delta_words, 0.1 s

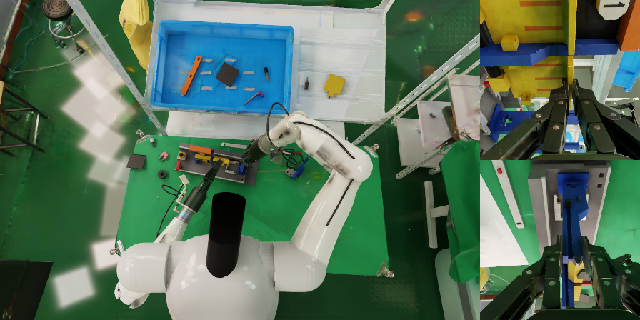R 23 1171 374, -34 94 6, -19 -1 -98, 20. L -81 1203 367, 51 0 86, 0 -100 0, 5. Camera 1347, 1 95 30, 100 -1 0

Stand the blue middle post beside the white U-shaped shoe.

R left 2 away 1 close 20 L right 0 close 5
